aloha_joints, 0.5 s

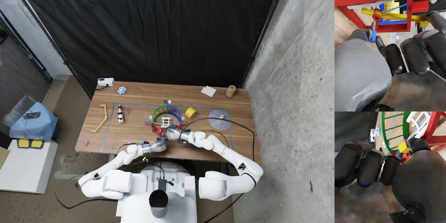R joints -33 -67 -47 -131 -97 22 -3, 454 -10 161, 86 13 -49, 1 -97 -24, 16, tips -69 -150 228, -67 -174 229, -31 -138 134, -12 -143 127, 7 -146 125. L joints 60 53 40 -111 127 3 32, 407 21 67, 87 -22 -43, -3 -91 42, 10, tips -47 161 216, -49 180 218, -18 147 127, 0 153 117, 17 159 112. Camera -125 -11 1378, 51 2 -86, 5 -100 1
[1.049, 0.927, 0.700, -1.943, 2.218, 0.045, 0.565, 0.10, -0.047, 0.161, 0.216, -0.049, 0.180, 0.218, -0.018, 0.147, 0.127, 0.000, 0.153, 0.117, 0.017, 0.159, 0.112, -0.579, -1.162, -0.818, -2.285, -1.701, 0.384, -0.054, 0.17, -0.069, -0.150, 0.228, -0.067, -0.174, 0.229, -0.031, -0.138, 0.134, -0.012, -0.143, 0.127, 0.007, -0.146, 0.125]

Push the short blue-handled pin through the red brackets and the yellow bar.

[1.001, 0.926, 0.704, -1.967, 2.231, -0.028, 0.523, 0.00, -0.047, 0.161, 0.216, -0.049, 0.180, 0.218, -0.018, 0.147, 0.127, 0.000, 0.153, 0.117, 0.017, 0.159, 0.112, -0.580, -1.163, -0.819, -2.286, -1.701, 0.384, -0.054, 0.00, -0.069, -0.150, 0.228, -0.067, -0.174, 0.229, -0.031, -0.138, 0.134, -0.012, -0.143, 0.127, 0.007, -0.146, 0.125]
